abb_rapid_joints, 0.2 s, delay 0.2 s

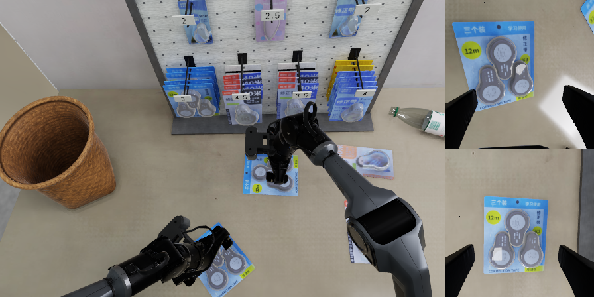R joints 33 130 -108 14 63 -67, 415 -13 106, 10 25 -96, 99 -1 10, 99. L joints -47 69 -30 -1 36 -85, 162 126 102, 24 -24 -94, 64 -69 34, 99. Camera 4 -2 927, 48 13 -87, 8 -99 -11
T_ROB_R: MoveAbsJ [32.7,129.8,-108.4,13.8,62.5,-66.5], vmax, fine, tool0;
T_ROB_R: g_MoveTo 99.3;
T_ROB_L: MoveAbsJ [-47.0,69.2,-30.4,-0.9,35.7,-85.5], vmax, fine, tool0;
T_ROB_L: g_MoveTo 99.3;

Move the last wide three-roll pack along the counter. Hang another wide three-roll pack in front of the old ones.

T_ROB_R: MoveAbsJ [31.9,134.6,-110.1,14.1,62.3,-67.2], vmax, fine, tool0;
T_ROB_R: g_MoveTo 99.8;
T_ROB_L: MoveAbsJ [-46.7,79.9,-32.7,-1.5,35.3,-84.2], vmax, fine, tool0;
T_ROB_L: g_MoveTo 99.8;
